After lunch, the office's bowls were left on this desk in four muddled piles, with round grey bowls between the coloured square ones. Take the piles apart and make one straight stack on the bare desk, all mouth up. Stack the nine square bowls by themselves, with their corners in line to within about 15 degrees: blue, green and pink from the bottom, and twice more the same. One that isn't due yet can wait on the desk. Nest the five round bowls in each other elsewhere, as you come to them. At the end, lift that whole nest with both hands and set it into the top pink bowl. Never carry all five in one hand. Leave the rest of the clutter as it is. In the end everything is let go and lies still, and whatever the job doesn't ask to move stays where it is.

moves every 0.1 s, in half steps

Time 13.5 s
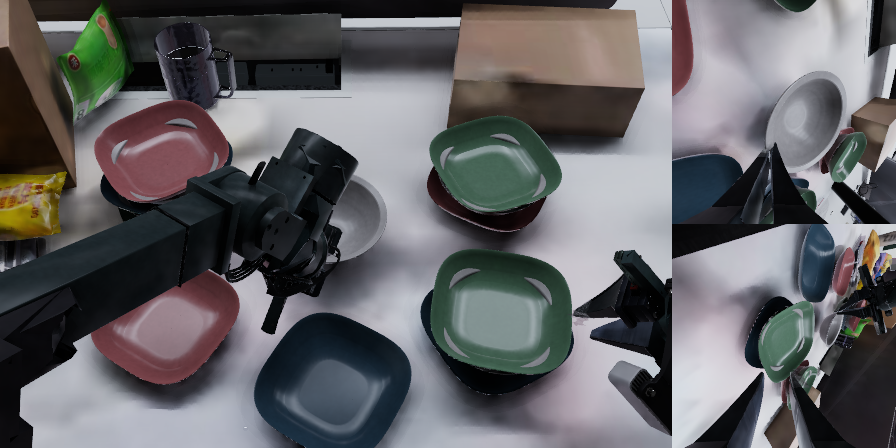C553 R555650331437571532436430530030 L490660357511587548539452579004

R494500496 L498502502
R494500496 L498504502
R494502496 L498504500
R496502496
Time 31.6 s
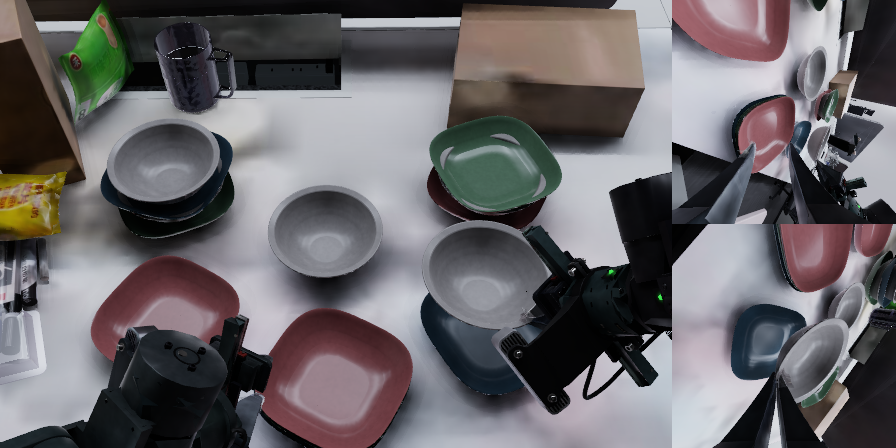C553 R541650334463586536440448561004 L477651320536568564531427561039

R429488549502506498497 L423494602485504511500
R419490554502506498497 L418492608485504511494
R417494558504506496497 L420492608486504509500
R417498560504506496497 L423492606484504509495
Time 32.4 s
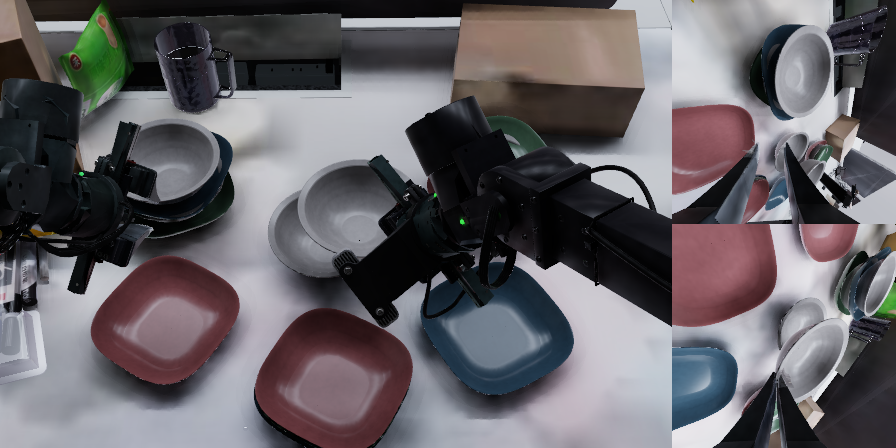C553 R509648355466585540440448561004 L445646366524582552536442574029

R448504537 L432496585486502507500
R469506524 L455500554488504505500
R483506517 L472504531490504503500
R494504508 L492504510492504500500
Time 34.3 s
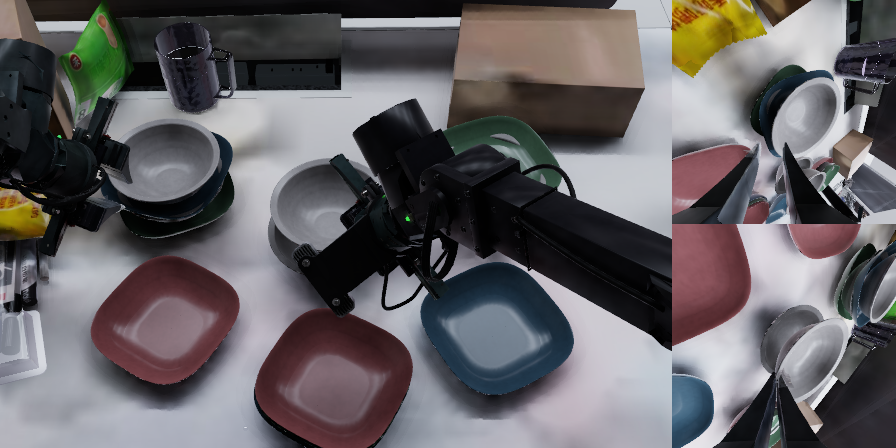C553 R502654360469586541440449562004 L436652375522587544538451578027

R486554503 L507528518506500498500
R490538503 L509528518
R494512504504500502515 L505518512502498500485
R496504502504500500515 L504506508502498500485
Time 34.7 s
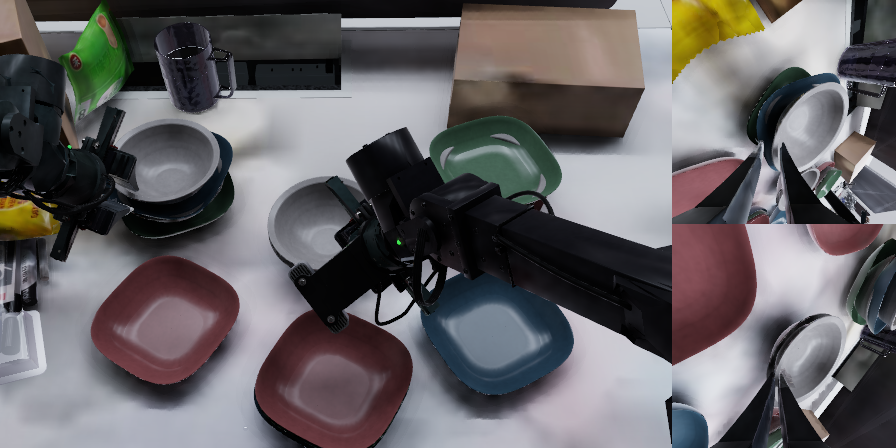C553 R501662360469586541440449562011 L437657377523586545538449577018

R500496498502500500518 L504498506502498500479
R500490496500500500508 L502498504502498500486
R502474494500500500505 L500496504502498500495
R502456492
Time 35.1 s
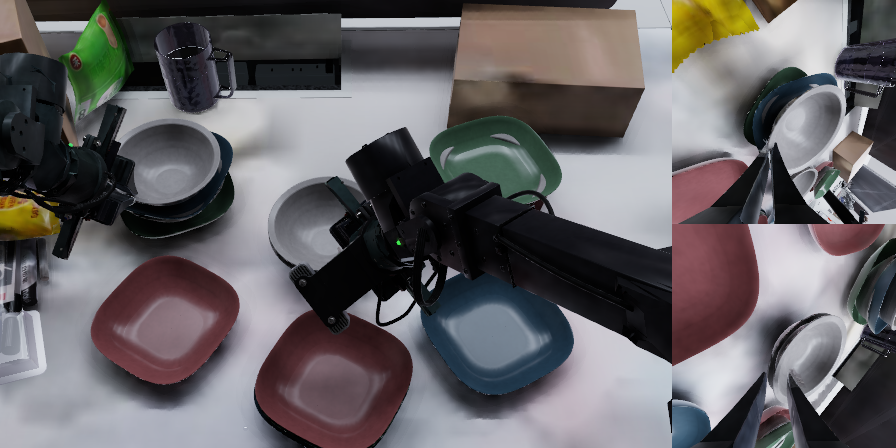C553 R501661360470586541440449562025 L437656378523586546538448577005

R502444492 L500486500
R502446490 L500474500
R502468490 L500448500
R502486494 L500424502
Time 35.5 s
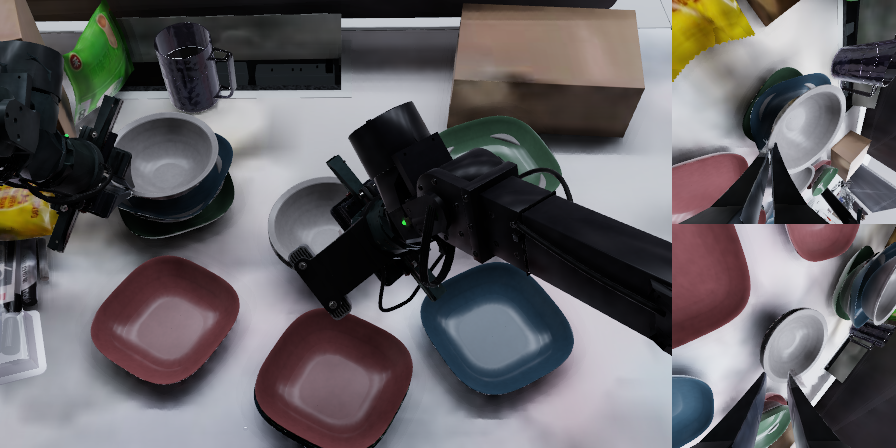C553 R501653359469585542440448561025 L437654378523586545538449577005

R500494496 L500430500
R500494496 L500446496500500502496
R500494498 L500474494
R500494498 L500488498
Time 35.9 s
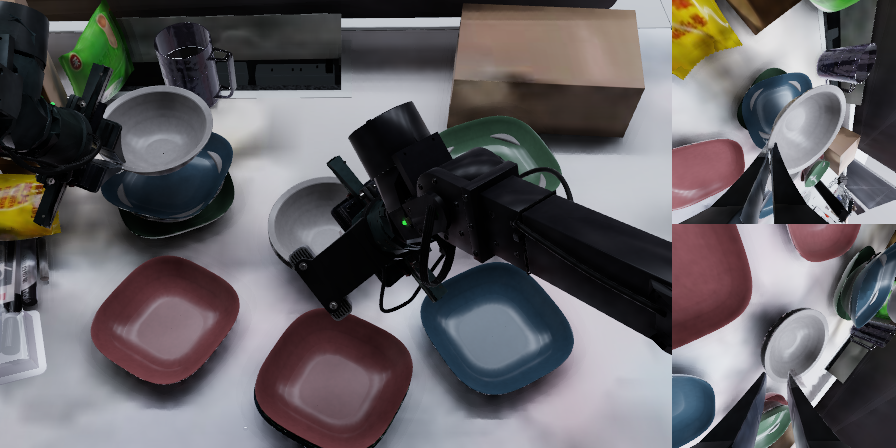C553 R502653359469586542440449562025 L437643379523586546538449577005

R498494498
R498496498
hold
hold
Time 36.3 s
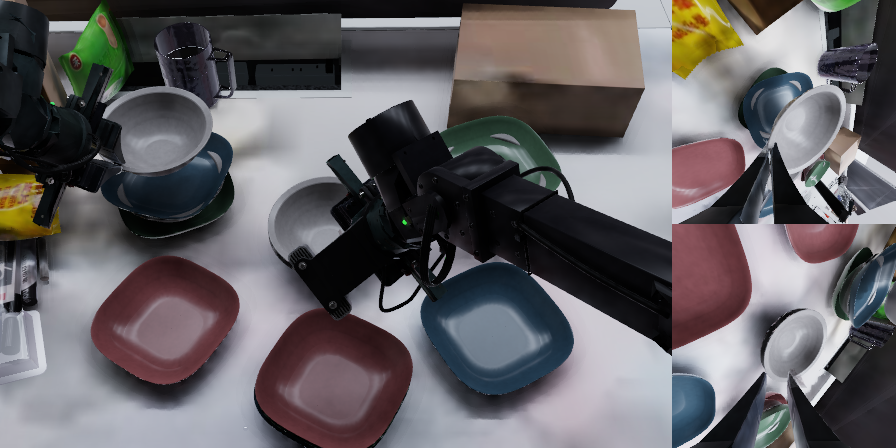C553 R501653358469586542440449561025 L437643378522586546538449577005

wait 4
R514500505502502502500 L512500495
R528500507502504504500 L525502489
R561496523506510508500 L555502477
R588492534509514510500 L578496470
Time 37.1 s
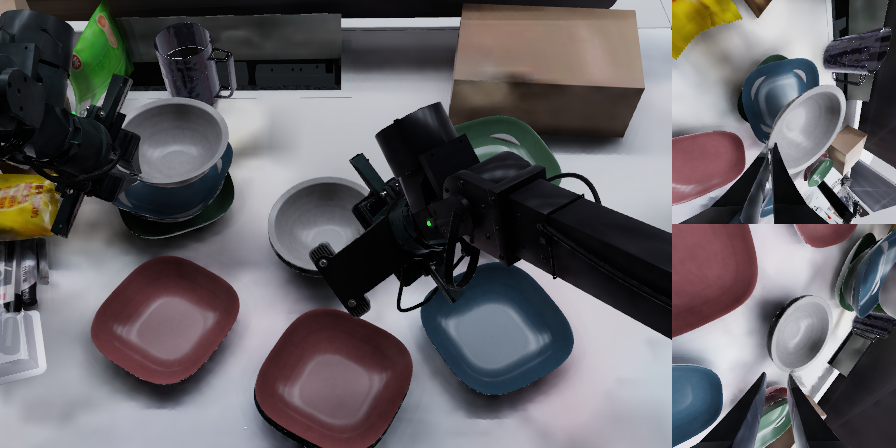C553 R509653360469584544444446564025 L443645375522587544539451578005

R614488544513518513500 L604492463
R624486546515518515500 L618496458
R628486548515518517500 L622498454502498498496
R628488548515518517500 L620498454
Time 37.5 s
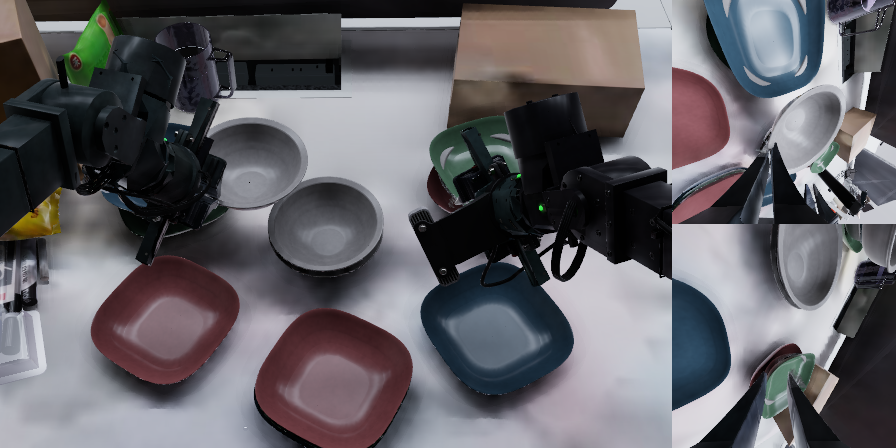C553 R531651367470579554457439566025 L464646367523587544540451577005

R614488544513516515505 L602496459500496498496
R602488539513514513505 L590496464
R571490528512508509500 L561496477
R543494518508504506500 L537500488
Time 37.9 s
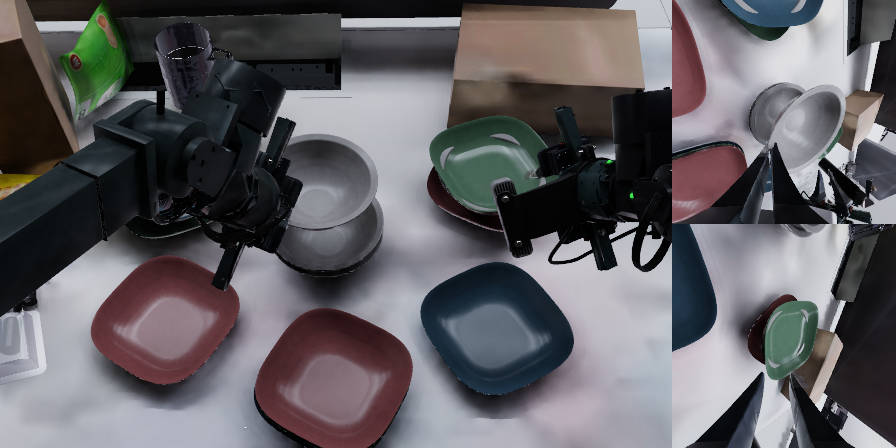C553 R553650374472572563470431566029 L483645359524587544540450577005

R516496509504500504500 L512502497
R504496506
R498498504 L496500502
R496498504 L496500502
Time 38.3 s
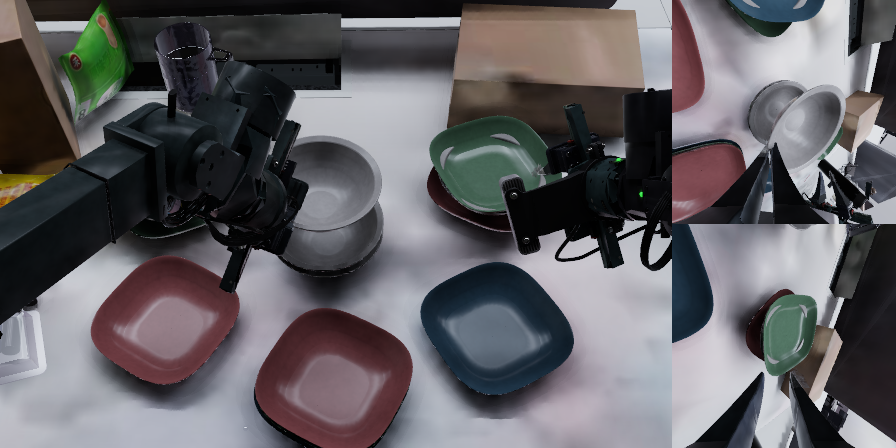C553 R554650374472572564471430566029 L484645359523587544539450578005

R498498504
hold
hold
hold
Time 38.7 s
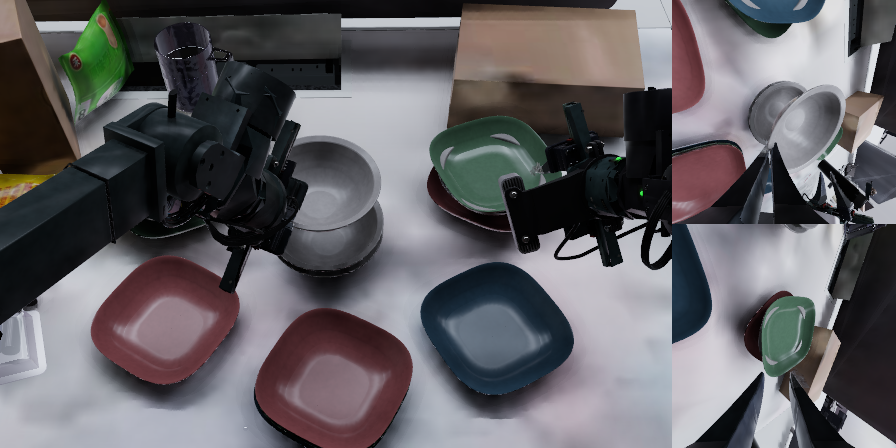C553 R554649375470571564471430565029 L484645359523587544539450578005

hold
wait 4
L502514498
L504528498
L506548496
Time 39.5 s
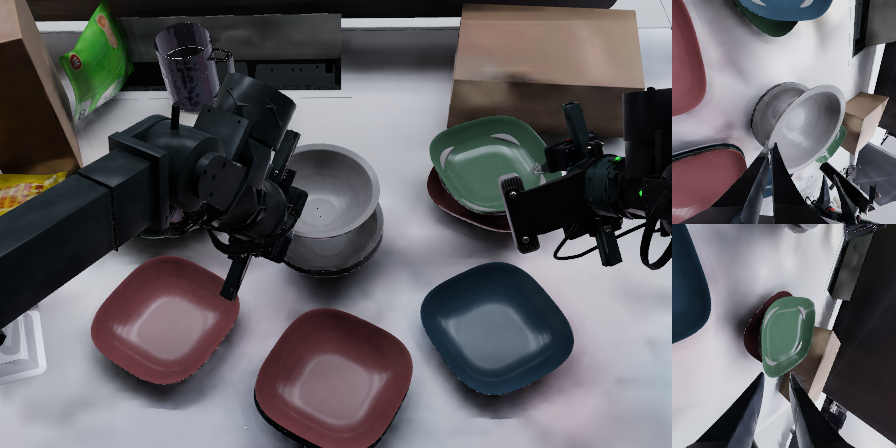C553 R554649375470571564471430565029 L484649359522587544539450578005

L508562496502500498496
L508556496
L508542500
L506518504500502498514
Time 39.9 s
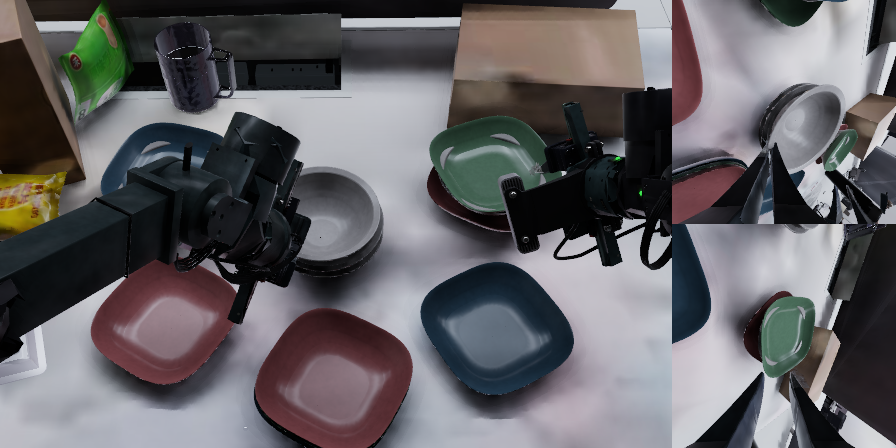C553 R554649375470571564471430565029 L484658358523586545538450578006

L504510502500502498514
L504502498498502498518
L504498496498502500510
L502500496498502500506
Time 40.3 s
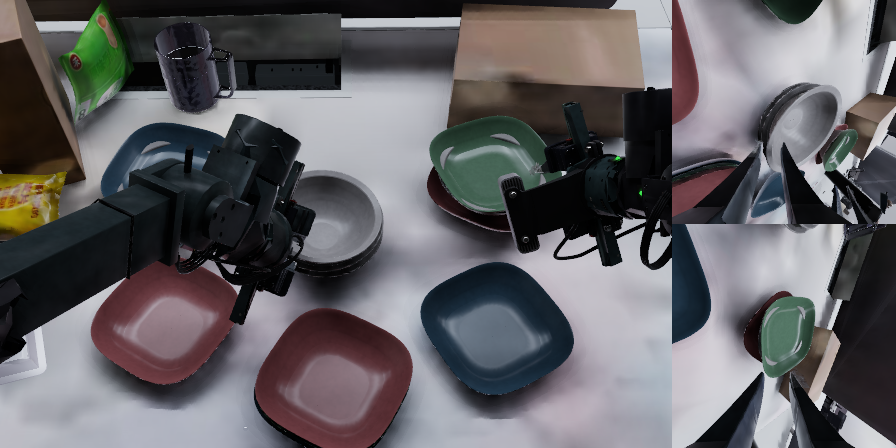C553 R554649375470571564471430565029 L485658358523586545538449577023

hold
hold
hold
hold
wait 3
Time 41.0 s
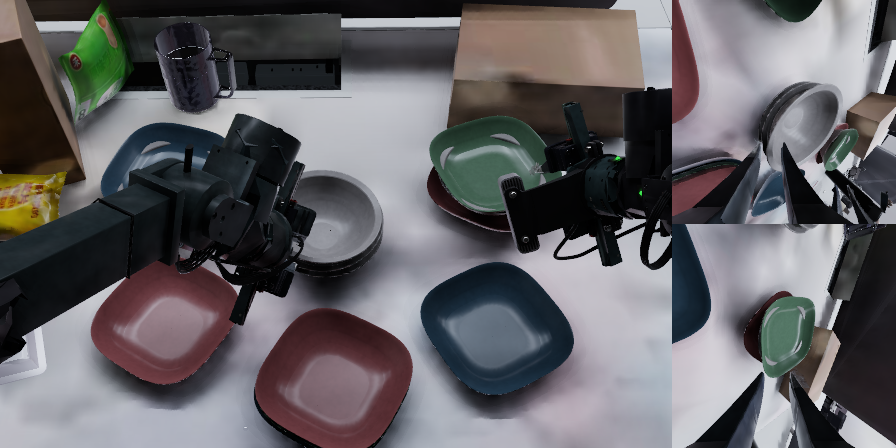C553 R554649375470571564471430565029 L485658358524586544538450578024

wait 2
L500486498
L498474496
L484456499502500498500
L470444504504500498500
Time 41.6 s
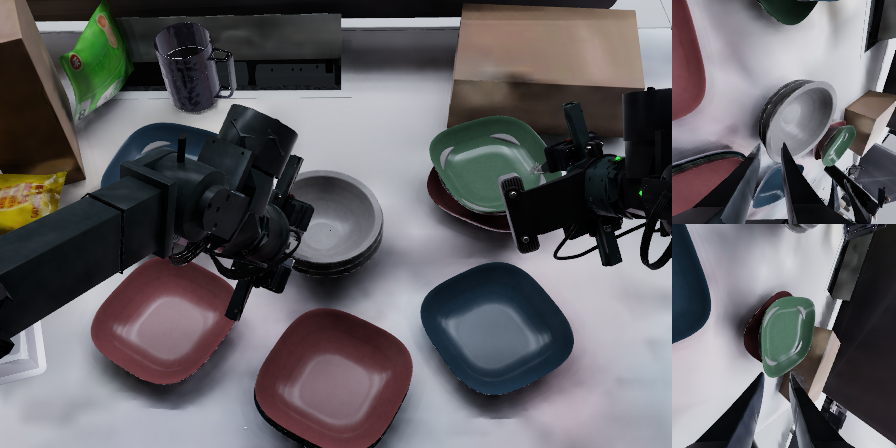C553 R554649375470571564471430565029 L484654357524586544539450577024

L437458521510502497500
L406480533514504495500
L384498544516504493500
L379496552520506491500
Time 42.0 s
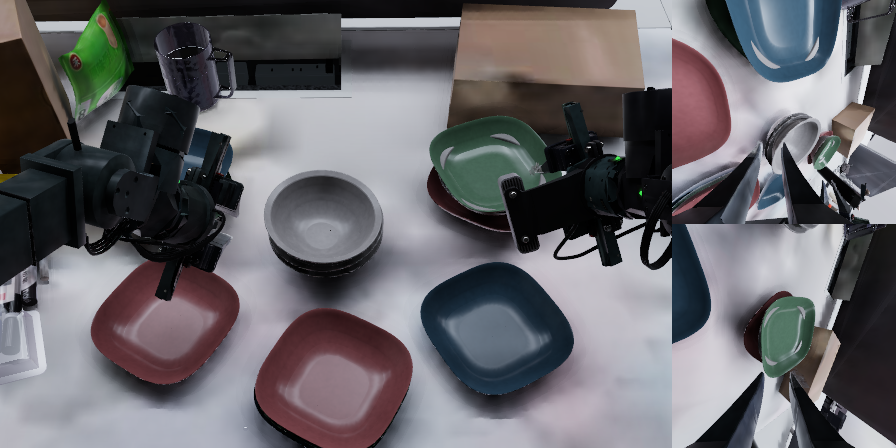C553 R554649375470571564471430565029 L465651363527582550537443574024

L381492554522510491505
L381490552522510491505
L396492547520510493500
L408496541518510493500
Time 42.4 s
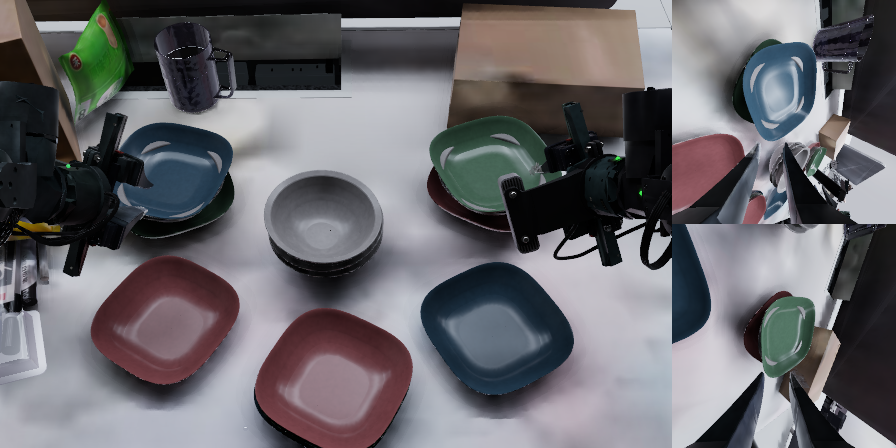C553 R554649375470571564471430565029 L441650372532575558535433566028

L436500529514508495500
L463498520510508497500
L489494513506506498500
L500498508
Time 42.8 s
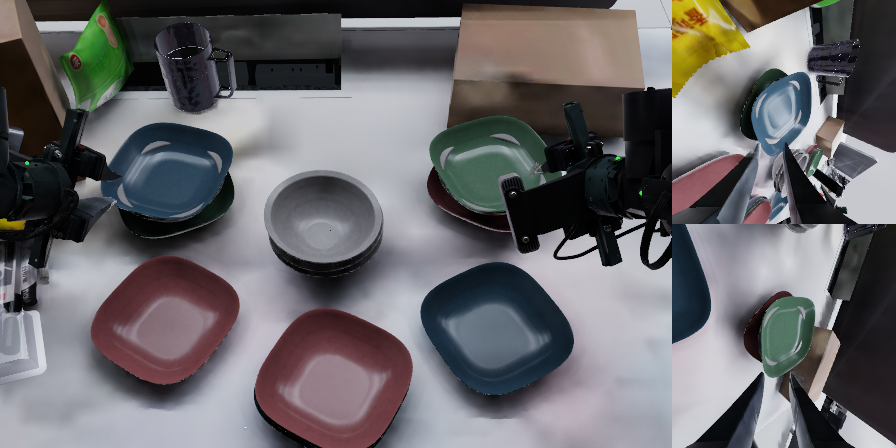C553 R554649375470571564471430565029 L433650375535571561536430562028

L504498502
hold
hold
hold
hold
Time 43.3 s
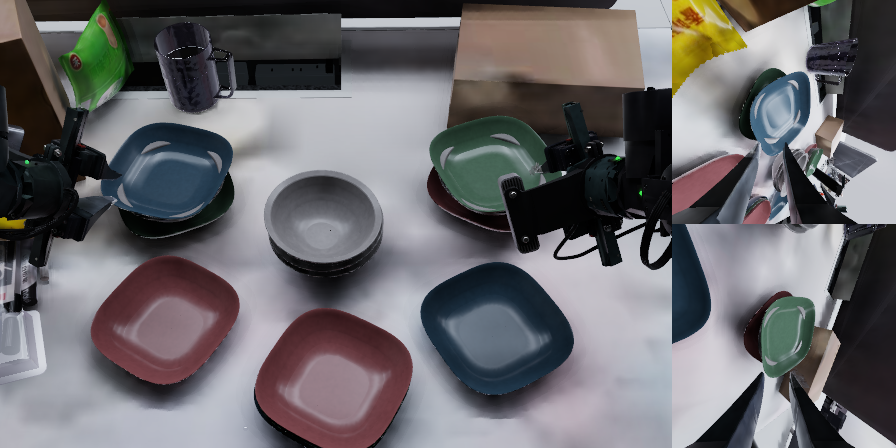C553 R554649375470571564471430565029 L434649376536571561536430561028

hold
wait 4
L496518496
L494534492502500500500
L496548494
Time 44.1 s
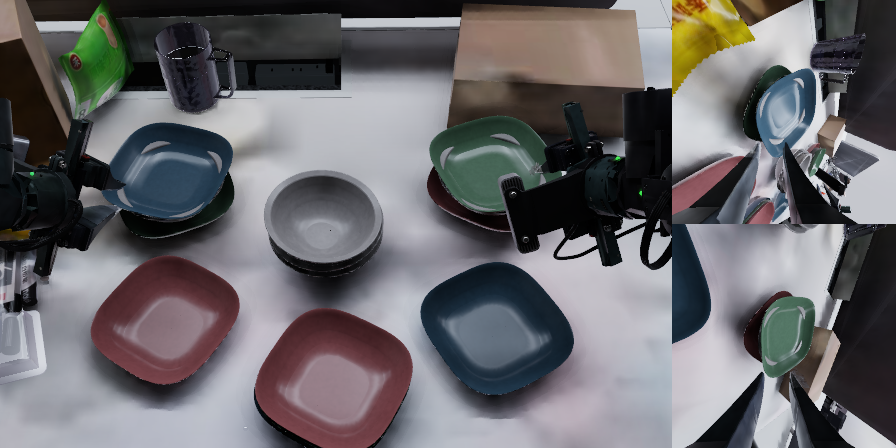C553 R554649375470571564471430565029 L434654374536571560537429561028

L500550504
L505540514
L509528520
L505514516504498500484
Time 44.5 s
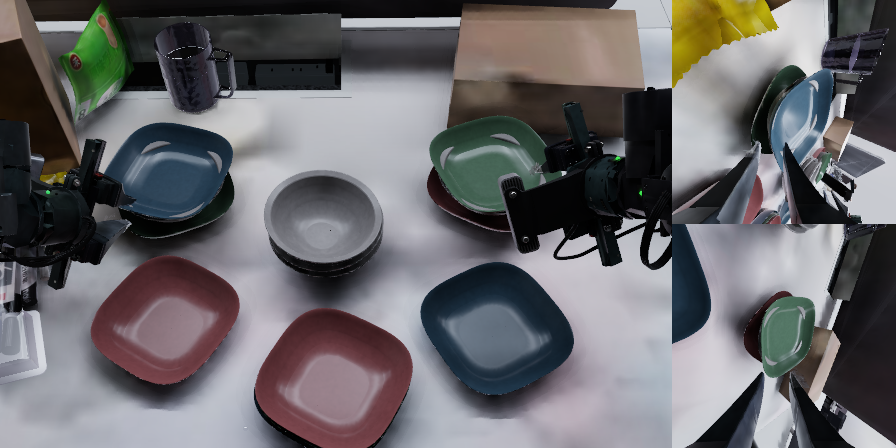C553 R554649375470571564471430565029 L435661376537571560537429560025

L501504510504498500484
L496498506502496500478
L496500502498496500486
L494502500498496500494
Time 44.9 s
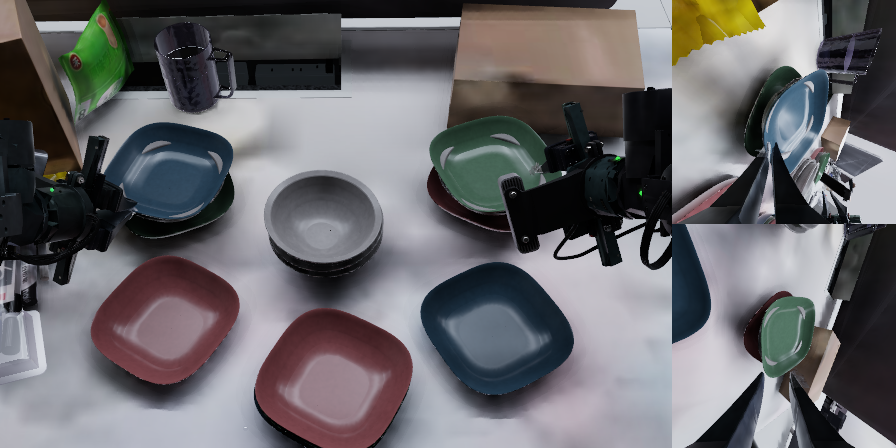C553 R554649375470571564471430565029 L436661378537569562536428559006

L494502498498498500495
L494492498498498502495
L498484498
L498460498
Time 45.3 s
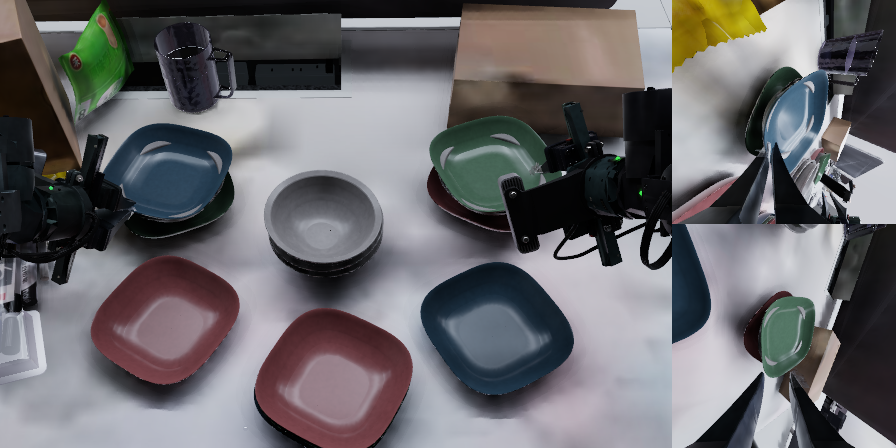C553 R554649375470571564471430565029 L435660377536570561536429560006

L498438498498498500495
L500436502
L502450502
L502474500
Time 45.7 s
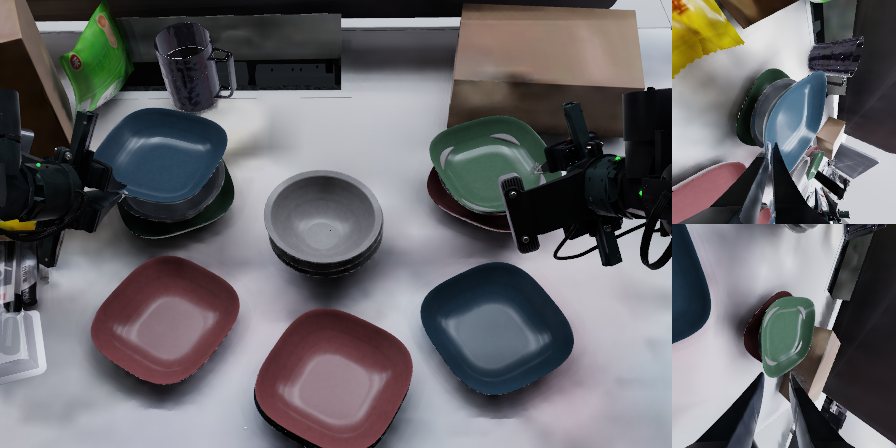C553 R554649375470571564471430565029 L435652377535571560536430562006

L502484500
L502484502
L502484504
L502484504
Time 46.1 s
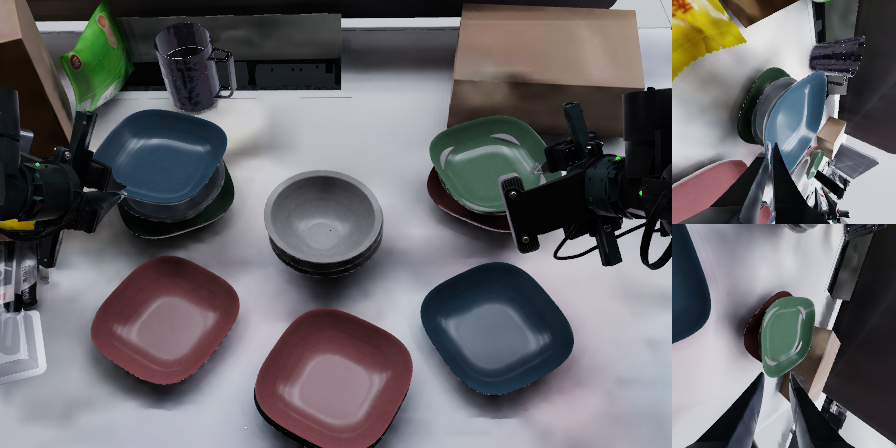C553 R554649375470571564471430565029 L435652377535572560536430562006

L502486504
L502490502
L502494502
hold
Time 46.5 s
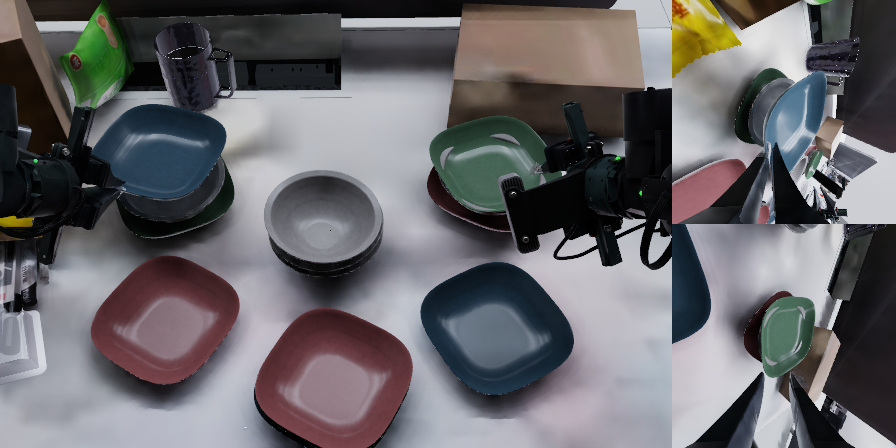C553 R554649375470571564471430565029 L435651377536571561536429561006

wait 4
L509496488
L517494479500502500495
L539488450502506498495
L554486427502506498495
